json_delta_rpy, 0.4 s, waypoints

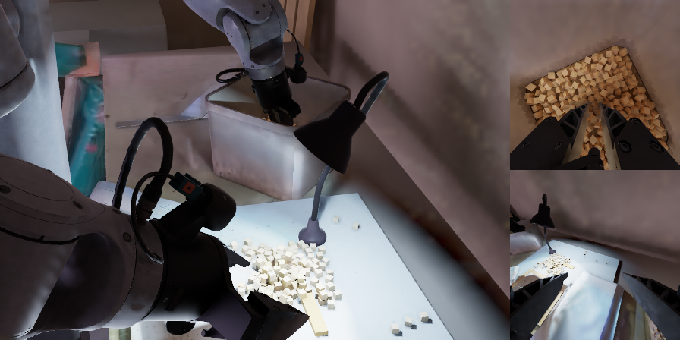R 251 -389 286, 75 34 -57, 40 -92 -1, 82. L 447 307 54, 25 9 -96, 31 -95 -1, 15. Camera 151 -793 655, 18 84 -51, 98 -21 0

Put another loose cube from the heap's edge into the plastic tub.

{"left": {"position": {"x": -12.7, "y": -15.8, "z": 155.6}, "rotation": {"roll": -0.1, "pitch": -0.2, "yaw": 0.1}, "grip": 0.17}}
